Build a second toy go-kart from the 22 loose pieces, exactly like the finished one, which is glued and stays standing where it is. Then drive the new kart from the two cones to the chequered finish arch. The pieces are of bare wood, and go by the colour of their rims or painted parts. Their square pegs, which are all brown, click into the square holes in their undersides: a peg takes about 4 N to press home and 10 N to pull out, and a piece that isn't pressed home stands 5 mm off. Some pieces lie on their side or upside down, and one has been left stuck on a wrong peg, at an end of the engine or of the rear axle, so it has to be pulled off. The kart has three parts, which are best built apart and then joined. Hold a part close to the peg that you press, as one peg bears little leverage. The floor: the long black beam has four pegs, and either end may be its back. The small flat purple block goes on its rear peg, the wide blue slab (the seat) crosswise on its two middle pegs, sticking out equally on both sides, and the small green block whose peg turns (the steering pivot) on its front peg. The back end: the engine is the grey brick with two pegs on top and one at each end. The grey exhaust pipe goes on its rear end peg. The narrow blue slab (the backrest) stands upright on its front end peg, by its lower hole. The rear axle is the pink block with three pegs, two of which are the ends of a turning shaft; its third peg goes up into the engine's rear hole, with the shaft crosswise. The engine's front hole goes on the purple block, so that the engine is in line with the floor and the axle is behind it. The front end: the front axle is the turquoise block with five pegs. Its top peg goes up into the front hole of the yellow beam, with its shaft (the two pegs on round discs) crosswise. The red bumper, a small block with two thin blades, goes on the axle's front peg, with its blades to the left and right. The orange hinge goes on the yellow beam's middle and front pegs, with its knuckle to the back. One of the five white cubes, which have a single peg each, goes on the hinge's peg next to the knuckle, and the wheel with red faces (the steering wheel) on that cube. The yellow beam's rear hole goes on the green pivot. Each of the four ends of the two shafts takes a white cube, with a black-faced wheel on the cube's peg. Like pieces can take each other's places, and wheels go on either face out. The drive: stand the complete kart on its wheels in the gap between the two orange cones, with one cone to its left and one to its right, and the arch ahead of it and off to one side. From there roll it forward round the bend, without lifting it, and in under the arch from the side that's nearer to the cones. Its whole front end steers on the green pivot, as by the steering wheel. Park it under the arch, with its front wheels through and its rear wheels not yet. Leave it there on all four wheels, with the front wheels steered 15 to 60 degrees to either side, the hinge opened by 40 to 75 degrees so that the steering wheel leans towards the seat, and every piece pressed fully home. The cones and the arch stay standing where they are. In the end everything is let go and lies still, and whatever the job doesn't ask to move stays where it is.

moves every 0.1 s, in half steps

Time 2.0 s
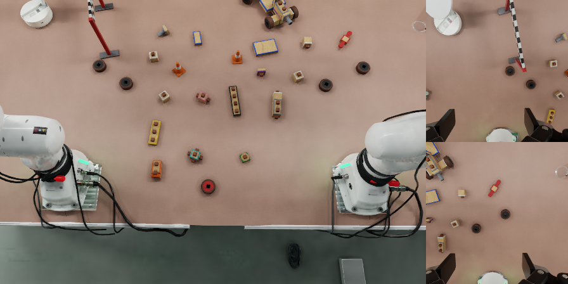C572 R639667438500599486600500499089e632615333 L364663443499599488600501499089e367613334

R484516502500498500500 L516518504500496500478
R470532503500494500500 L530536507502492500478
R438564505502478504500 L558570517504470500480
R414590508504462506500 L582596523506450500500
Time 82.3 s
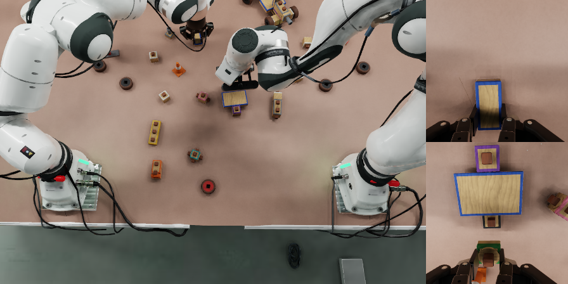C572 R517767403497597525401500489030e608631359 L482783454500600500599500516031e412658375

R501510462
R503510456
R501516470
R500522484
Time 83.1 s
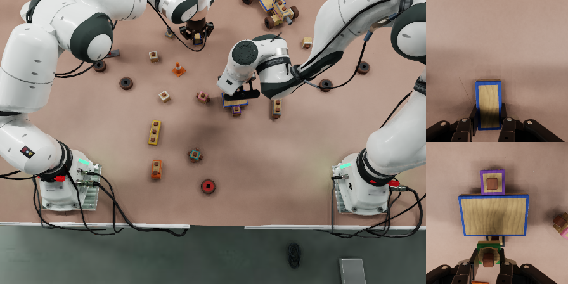C572 R519770397499597525401502488030e607631358 L482783454500600500599500516031e412658375

R486524502
R484524502
R484524502
R482524500
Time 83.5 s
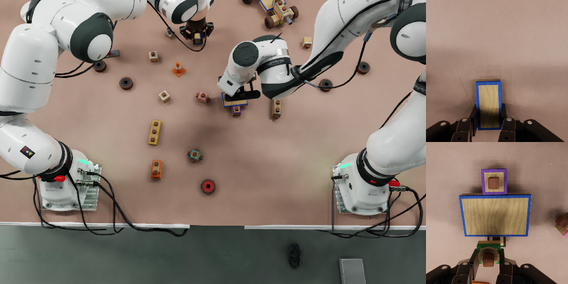C572 R519771397499597526401502488030e607631358 L482783454500600500599500516031e412658375

R482524500
R482524500
R482524500
R482524500
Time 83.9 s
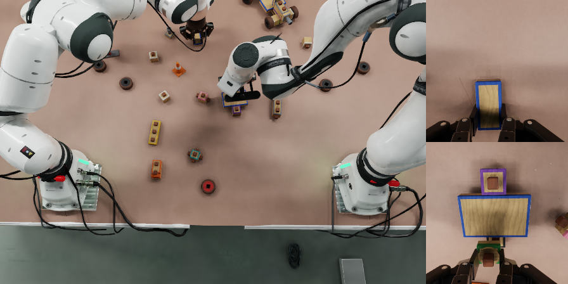C572 R519772397498596526401502488030e606631358 L482783454500600500599500516031e412658375

R484522500
R486516502
R488508506
R490504504
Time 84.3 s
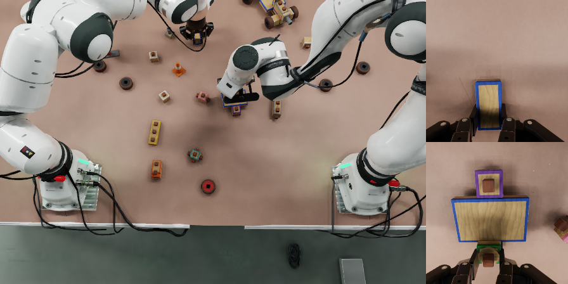C572 R518774397497596526401500488031e605633359 L482783454500600500599500516031e412658375

R494504504
R494506502
R496506502
R496506502
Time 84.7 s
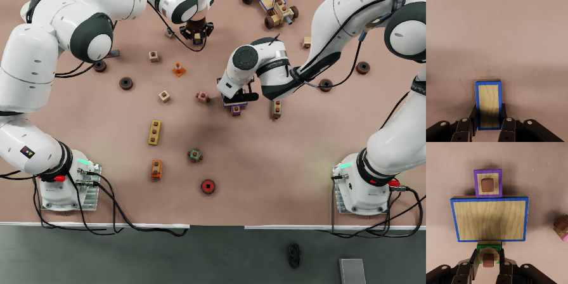C572 R517774397497596527401500488031e605633360 L482783454500600500599500516031e412658375

R496506502
R496508502
R496508500
R498508500
R498510500
R498510500
R498510500
R498510500
R498512500
R498512500
R498512500
R498514500
R498514500
R498516500
R498516500
R498518500
R498520500
R498522500
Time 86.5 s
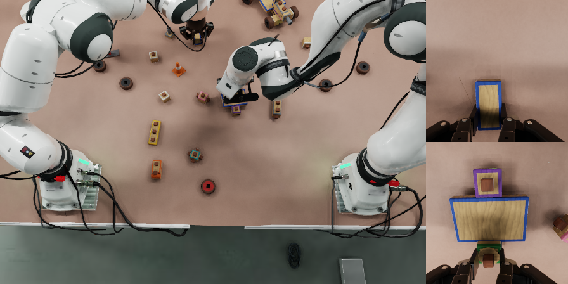C572 R517774397497596528401500488031e605633360 L482783454500600500599500516031e412658375

R498522500
R498520500
R498520498
R498520498
R498520498
R498520498
R498520498
R498520498
R498506498
R498494498
R498478506
R498464514
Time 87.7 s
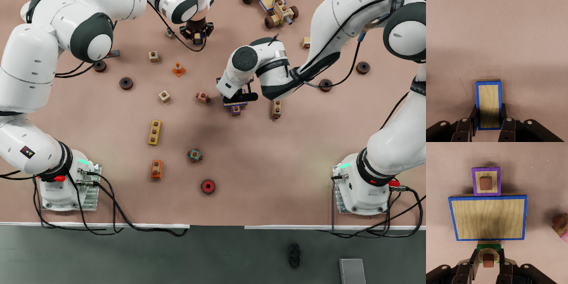C572 R517773398497596528401500488031e605633360 L482783454500600500599500516031e412658375

R498456524
R501452532
R507456530
R510460524
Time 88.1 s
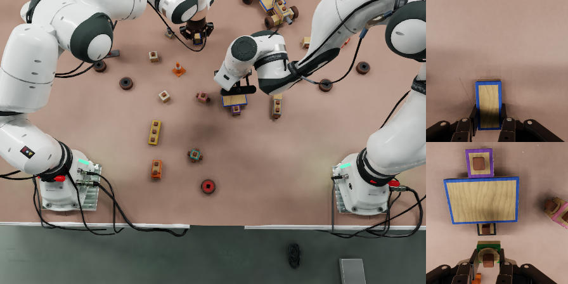C572 R514769403495596527401498488031e606633360 L482783454500600500599500516031e412658375

R514470512498500494490
R516474502498500494490
R516478498498498494490
R516480496498498494490
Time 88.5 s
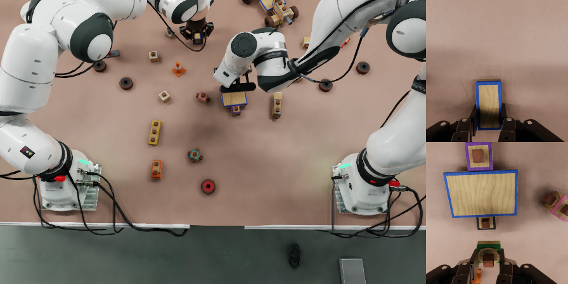C572 R514768404495596527401498489031e607633360 L482783454500600500599500516031e412658375

R518480496498498494490
R518480496498498494490
R516480498
R514484500
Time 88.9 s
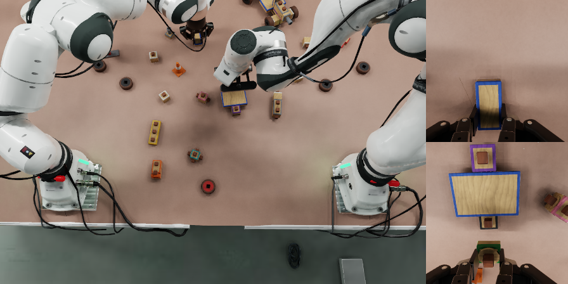C572 R515767404496597525401499488031e607632360 L482783454500600500599500516031e412658375

R512490498
R510496494
R506500494
R504502496
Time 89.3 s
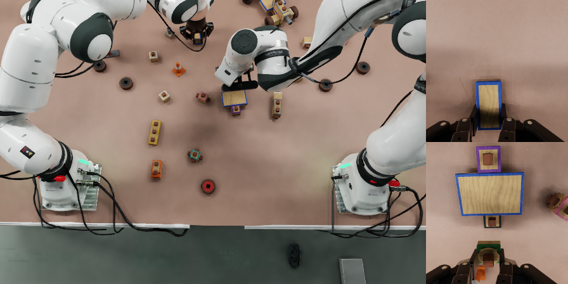C572 R516766404497597526401500488031e608631358 L482783454500600500599500516031e412658375

hold
hold
hold
hold
R496500502
R496500502
R496500502
R496500502
R496500502
R496500502
R496500502
R496500502
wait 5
R500506488504500500490
R500510478510500500490
R499514468514500500490
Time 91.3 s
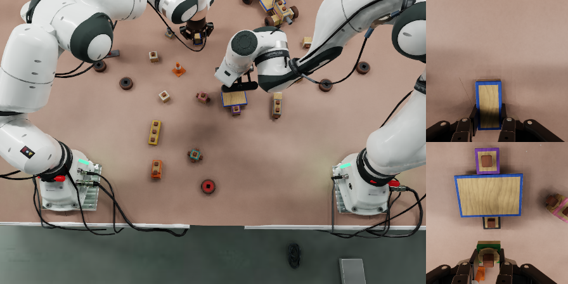C572 R516766403497596527401500488031e607631358 L482783454500600500599500516031e412658375

R501516460518498500490
R503522470516498500490
R508526484512498500490
R508524498510500500490
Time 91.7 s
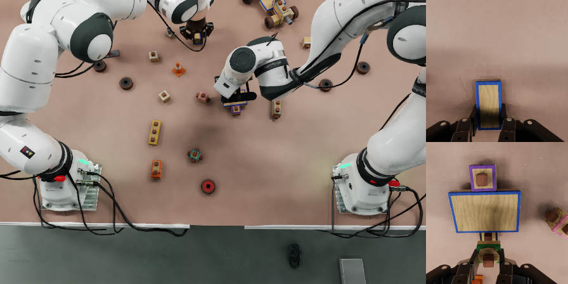C572 R516770398497595532401501488030e605631357 L482783454500600500599500516031e412658375

R508524504506500502490
R504522502
R500522498
R498520496
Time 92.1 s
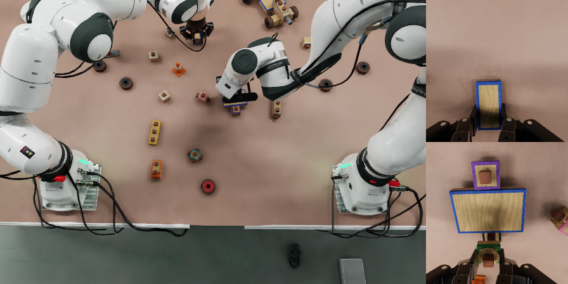C572 R517771399497594533401501489030e604631357 L482783454500600500599500516031e412658375

R496520494
R496518494
R496518496
R496516496
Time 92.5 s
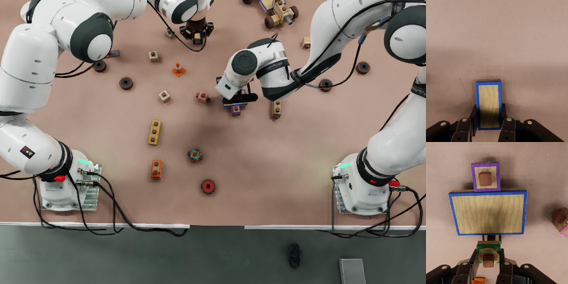C572 R517772399497594533401501489030e604632357 L482783454500600500599500516031e412658375

R496516496
R496516496
R496516496
R496516496
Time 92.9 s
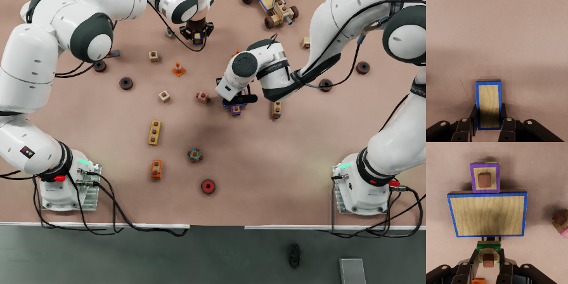C572 R517773398497594534401501488030e604632358 L482783454500600500599500516031e412658375

R496512498
R496506500
R496502502
hold
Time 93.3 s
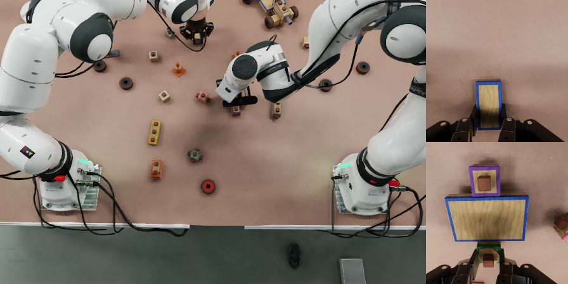C572 R517774398496594534401501488030e603633359 L482783454500600500599500516031e412658375

R496500502
hold
R500500502
R500502502
hold
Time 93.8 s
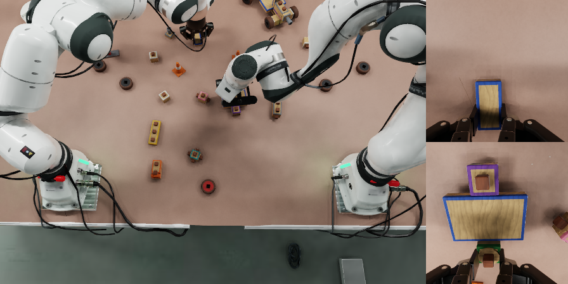C572 R516774398496594534401500488030e603633359 L482783454500600500599500516031e412658375

hold
R500502498
hold
R500502500
R502502500
R502504500
R502504500
R502504500
R502506498
R502506498
R502506498
R502508498
R502508498
R502510498
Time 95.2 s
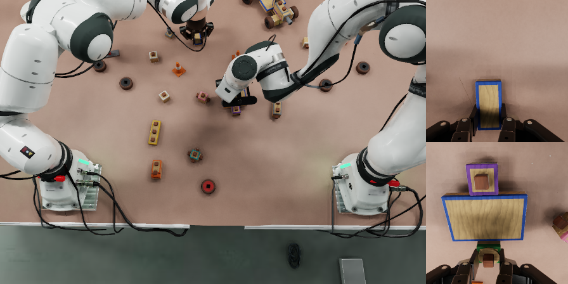C572 R516775398496594534401500488030e603633359 L482783454500600500599500516031e412658375

R502512498
R502514498
R504514498
R504514496
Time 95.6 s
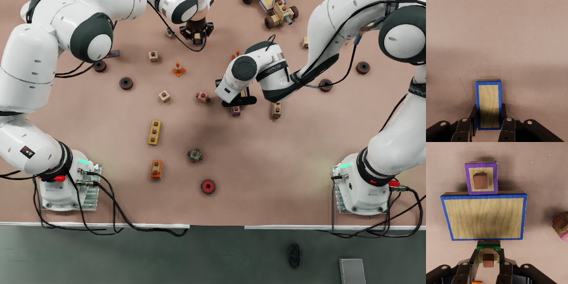C572 R516774398496594535401500488030e603633359 L482783454500600500599500516031e412658375

R504514496
R504514496
R504514496
R504514496
R504514496
R504514496
R504500496
R504486496
R504472504
R502458512
R502450522
R505446532
R509450530
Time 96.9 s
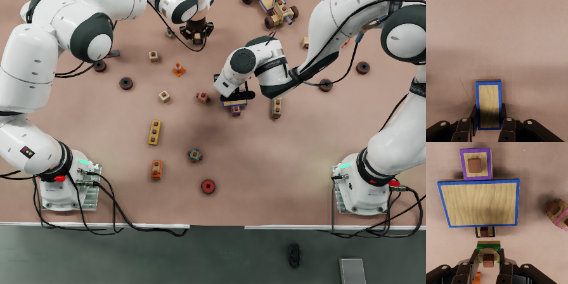C572 R514771402495594534401499488030e603633359 L482783454500600500599500516031e412658375

R512458524
R514468510
R514476502
R514478496
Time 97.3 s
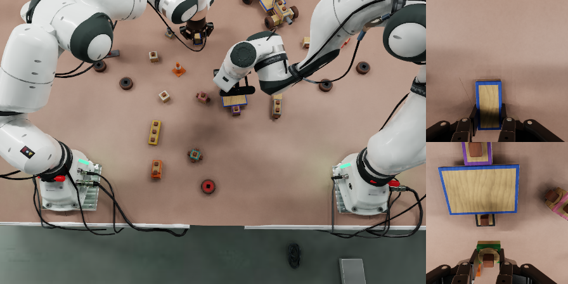C572 R514769405495594535401498488030e604632359 L482783454500600500599500516031e412658375

R514480494
R514480496
R516480496
R516480498
R514486498
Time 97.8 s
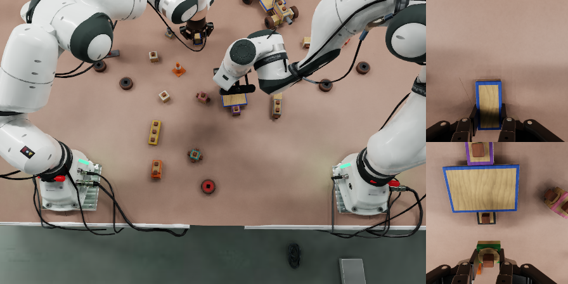C572 R514767405495594534401500488030e605631358 L482783454500600500599500516031e412658375

R514492494
R510500494
R506502496
hold
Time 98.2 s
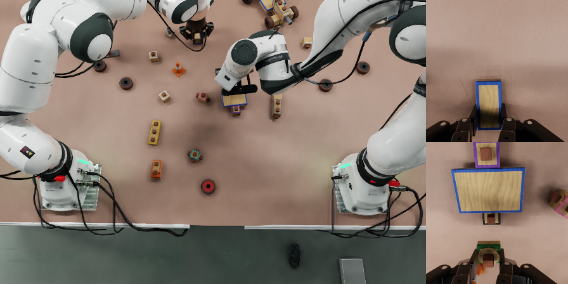C572 R516766404497594534401501488030e606630356 L482783454500600500599500516031e412658375

hold
R496502502
R496502500
R496502500
R496502500
R496502500
R496502500
R496502500
R496502500
R496502500
R496502500
R496502500
R496502500
R498506488
R500510476
R501514464
R505516454
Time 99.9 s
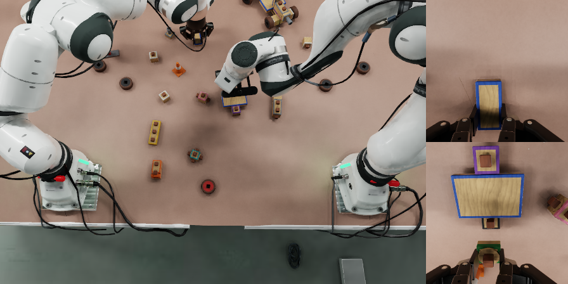C572 R516767402496594533401501487030e605630356 L482783454500600500599500516031e412658375

R505524464
R506528478
R504528492
R504530500
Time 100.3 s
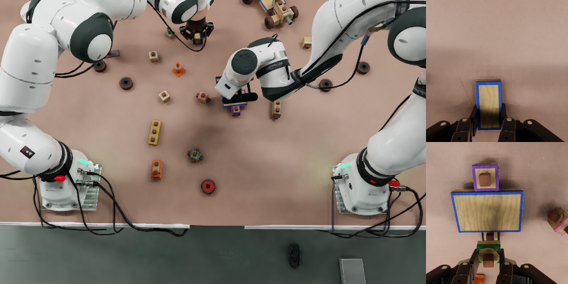C572 R516769398497594533401501488030e605630356 L482783454500600500599500516031e412658375

R502528502
R500526502
R496520502
R494516502
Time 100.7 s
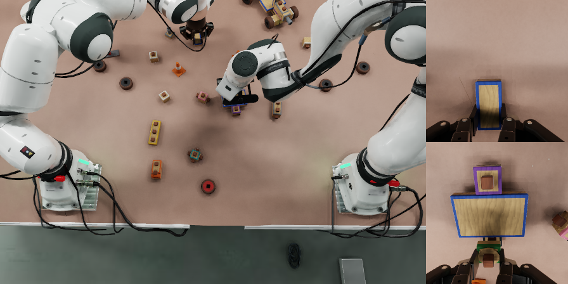C572 R517772397497595532401501488030e604631357 L482783454500600500599500516031e412658375

R494514504
R494512504
R494512506
R494512504
R494512504
R494512504
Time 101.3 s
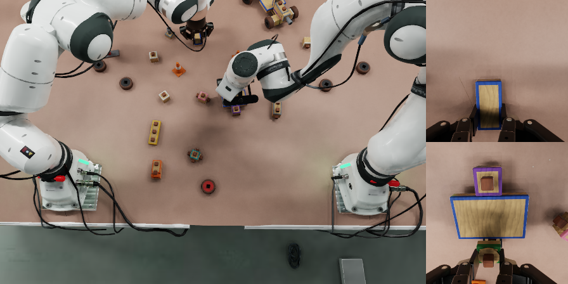C572 R517772397497594533401501488030e604632357 L482783454500600500599500516031e412658375

R494512504
R494512504
R494510504
R494506504
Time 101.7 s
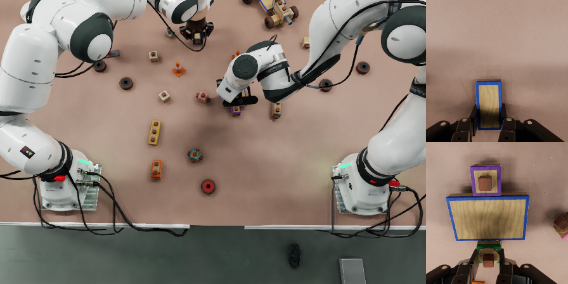C572 R517774398496594534401501488030e603633358 L482783454500600500599500516031e412658375

R496504500
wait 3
R500500500
hold
hold
R502502500
hold
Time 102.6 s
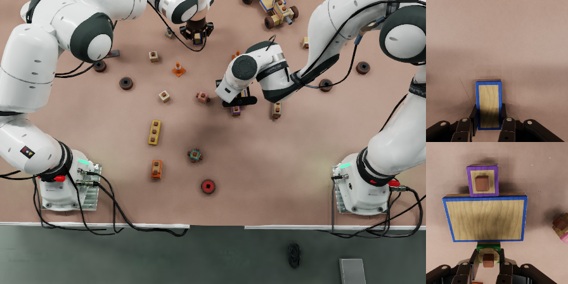C572 R516775398496594534401500488030e603633359 L482783454500600500599500516031e412658375

hold
R502504498
R502504498
R502504498
hold
R500502500
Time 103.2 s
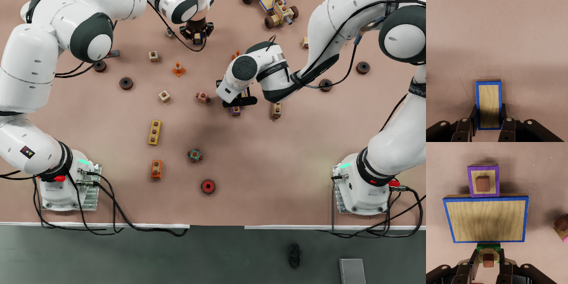C572 R516775398496594534401501488030e602633359 L482783454500600500599500516031e412658375

R500502500
R500504500
hold
R500504500
R500504500
R498504500
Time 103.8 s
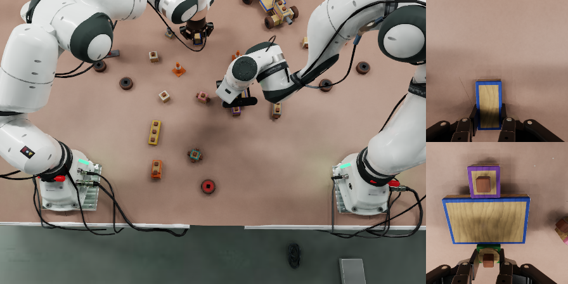C572 R517776398496594534401501488030e602634359 L482783454500600500599500516031e412658375

R498506500
R498504500
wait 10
R498506500
R498512500
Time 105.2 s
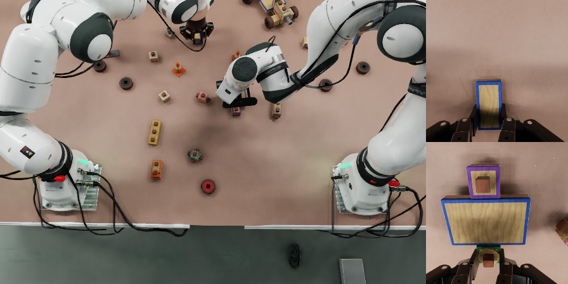C572 R517776398496594534401501488030e602634359 L482783454500600500599500516031e412658375

R498516500
R498518500
R498520500
R500522500
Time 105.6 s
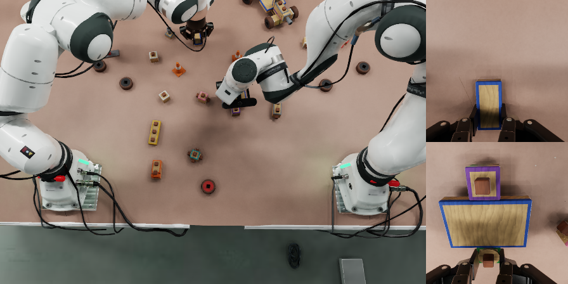C572 R516777398496594535401500488031e601635360 L482783454500600500599500516031e412658375

R500522498
R500520498
R500520498
R502520498
R502520498
R502520498
R502520498
R502520498
R500514498
R500508498
R502504498
R502502498
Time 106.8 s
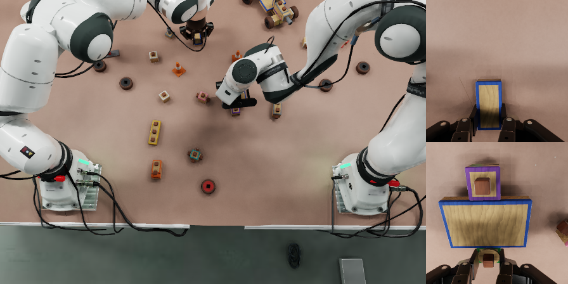C572 R516777398496594535401500488031e601635360 L482783454500600500599500516031e412658375

R502502498496500498514
R502502498496500498514
R502502498496500498514
R502502498498500498509
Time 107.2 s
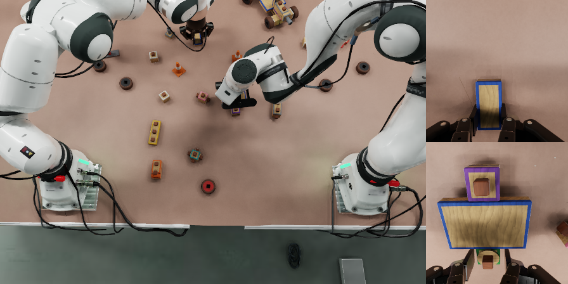C572 R516778398496594535401500488044e601635360 L482783454500600500599500516031e412658375

hold
R504494500
R504492502
R504494500
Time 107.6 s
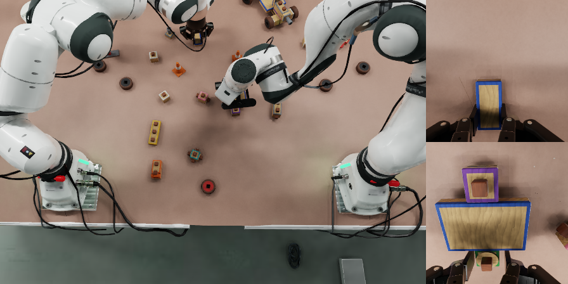C572 R516778398496594534401500488044e601636361 L482783454500600500599500516031e412658375

R504494500
R504494500
R504494500
R504494502
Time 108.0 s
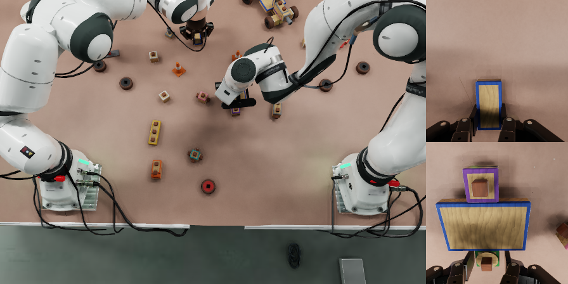C572 R516778398496594533401500487044e601635361 L482783454500600500599500516031e412658375

R504494502
R506476496
R506460490
R510430476500512504500
R517408466498526508500
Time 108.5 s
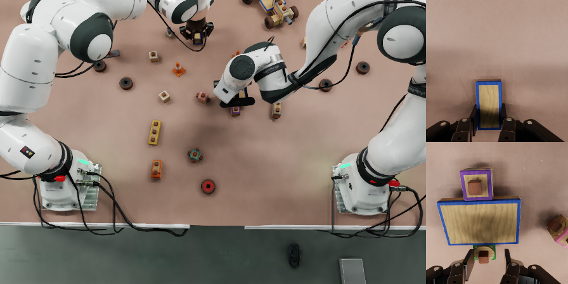C572 R514773396496595532400499491044e602633358 L482783454500600500599500516031e412658375

R535416463496546514500
R551432467496564518500
R560456473494578522500
R558476475492584524500
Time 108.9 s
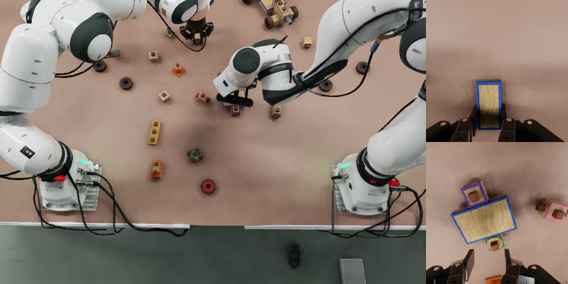C572 R519764391498596529403491523044e607625348 L482783454500600500599500516031e412658375

R552486477490586526523
R548490477490586526523
R546490479490586526522
R544488479492588526508
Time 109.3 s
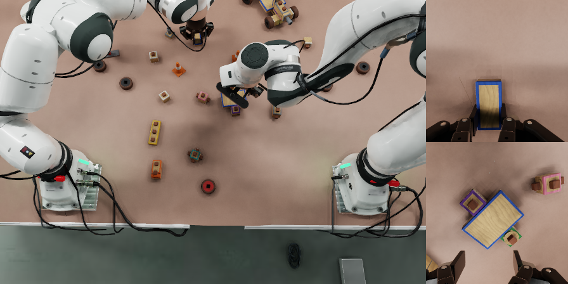C572 R526763388499597524424484563067e609622343 L482783454500600500599500516031e412658375

R544486479492588524500
R544486481494588522500
R544486481494588520500
R544486481494590520500
